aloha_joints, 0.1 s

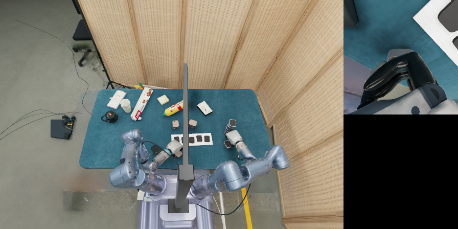R joints 20 -71 2 -85 -78 52 -20, 352 -370 59, -8 19 -98, 92 39 0, 69, tips -26 87 120, -39 145 132, -35 80 77, -48 80 63, -63 77 56. L joints -73 -112 13 -100 33 80 39, 264 0 34, -28 -30 -91, 75 -67 -1, 45, tips 14 94 113, 33 133 133, 34 76 83, 44 79 65, 61 78 58. Camera -173 17 1266, 52 3 -85, 4 -100 -1
[-1.274, -1.947, 0.223, -1.738, 0.572, 1.389, 0.682, 0.45, 0.014, 0.094, 0.113, 0.033, 0.133, 0.133, 0.034, 0.076, 0.083, 0.044, 0.079, 0.065, 0.061, 0.078, 0.058, 0.353, -1.231, 0.040, -1.481, -1.353, 0.912, -0.353, 0.66, -0.026, 0.087, 0.120, -0.039, 0.145, 0.132, -0.035, 0.080, 0.077, -0.048, 0.080, 0.063, -0.063, 0.077, 0.056]

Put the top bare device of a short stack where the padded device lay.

[-1.248, -1.962, 0.222, -1.705, 0.590, 1.373, 0.683, 0.27, 0.014, 0.094, 0.114, 0.033, 0.134, 0.133, 0.034, 0.076, 0.083, 0.044, 0.079, 0.065, 0.061, 0.078, 0.058, 0.353, -1.231, 0.040, -1.481, -1.353, 0.912, -0.353, 0.72, -0.026, 0.088, 0.120, -0.039, 0.144, 0.132, -0.035, 0.080, 0.077, -0.048, 0.080, 0.063, -0.063, 0.077, 0.056]
